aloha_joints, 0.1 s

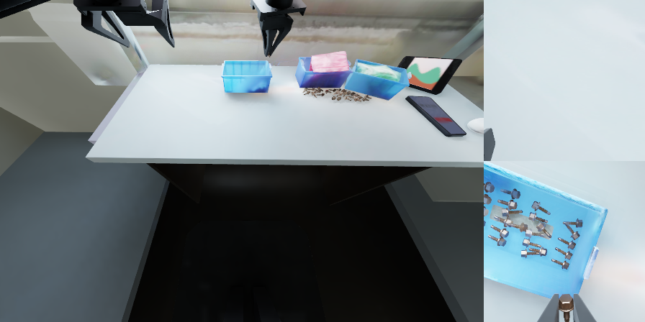R joints -109 16 106 -79 -115 -39 72, 656 -48 108, 16 5 -99, 33 -94 1, 9. L joints 99 -46 -84 111 80 64 -84, 596 228 150, 47 1 -88, 0 -100 -1, 99. Torso joints 200. Base. Camera 218 24 273, 50 0 -87, 0 -100 0
[1.730, -0.809, -1.467, 1.941, 1.392, 1.123, -1.475, 0.99, -1.907, 0.274, 1.851, -1.371, -2.009, -0.689, 1.263, 0.09, 0.200, 0.000, 0.000, 0.000]

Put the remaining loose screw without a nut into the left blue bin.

[1.730, -0.809, -1.467, 1.941, 1.392, 1.123, -1.475, 0.99, -1.881, 0.206, 1.848, -1.310, -2.014, -0.732, 1.246, 0.00, 0.200, 0.000, 0.000, 0.000]
